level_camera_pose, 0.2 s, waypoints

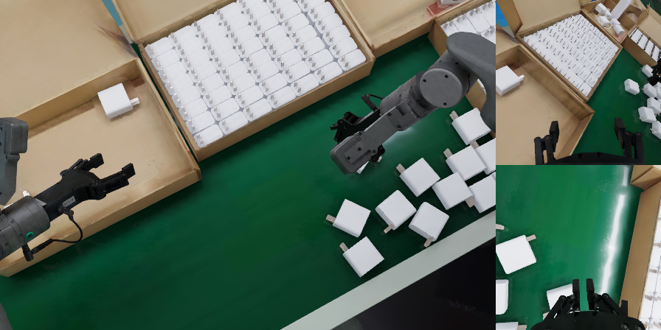R 157 978 329, -46 88 -13, -67 -25 70, 9. L -214 917 281, 62 46 63, 77 -51 -38, 70. Camera 1097, 0 96 30, 100 0 0
R539744332454588487433475570009 L447729320562546563577449462070

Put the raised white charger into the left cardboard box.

R544748335472596490425485564050 L446729320562546563577448462070
